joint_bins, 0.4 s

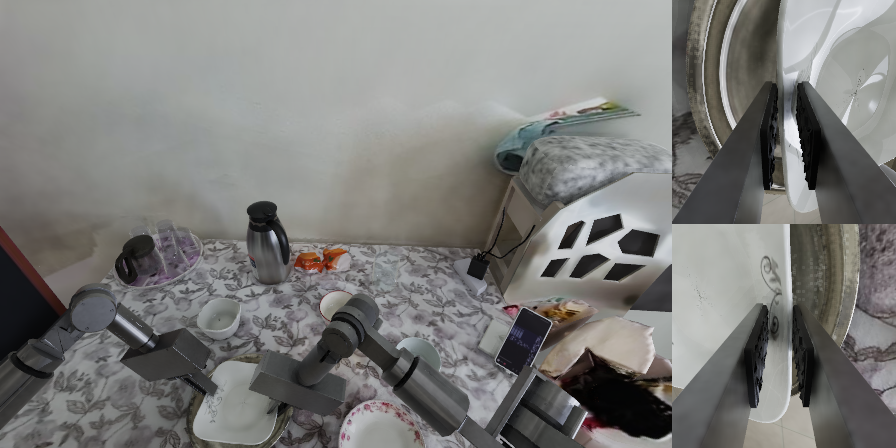R joints 141 -105 -139 -68 43 87 65, 365 129 61, 5 43 -90, -12 -89 -44, 13. L joints -104 -68 120 -111 -54 96 -36, 404 287 63, -9 -49 -87, -11 -86 50, 10. Torso joints 257. Base. Camera 56 1 798, 80 0 -61, 0 -100 0

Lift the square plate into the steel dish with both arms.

130 129 123 131 132 123 129 19 129 129 130 131 128 122 130 9 128 128 128 128
